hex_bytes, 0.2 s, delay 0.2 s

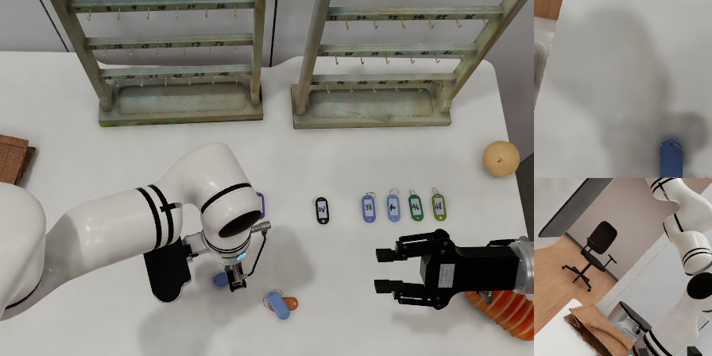R 158 556 107, -100 10 -1, -8 -70 71, 36. L -20 806 155, 2 100 -5, -30 6 95, 36. Camera 866, 4 93 36, 100 -4 0

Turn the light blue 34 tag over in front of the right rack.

8008008008008008006C58458018B78008008006AF
